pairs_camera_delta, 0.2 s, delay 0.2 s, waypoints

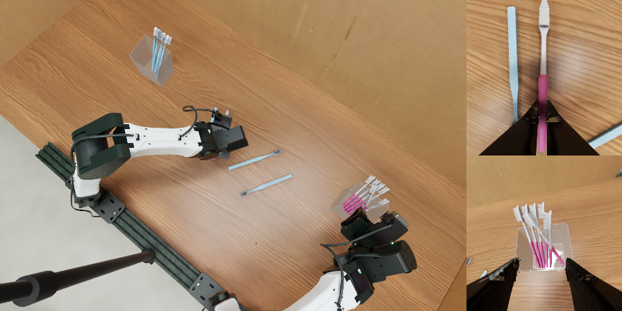R 352 165 765, 43 -43 79, 72 69 -2, 53. L -50 -41 960, 6 -12 99, 97 26 -3, 11. Camera 946, 1 -26 -97

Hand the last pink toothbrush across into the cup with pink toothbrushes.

R: position x=-50 y=-49 z=-29 rotation rx=+1.1 ry=-5.3 rz=-5.3 grip=+1 | L: position x=+15 y=-22 z=-58 rotation rx=+1.4 ry=+10.9 rz=+3.0 grip=-11
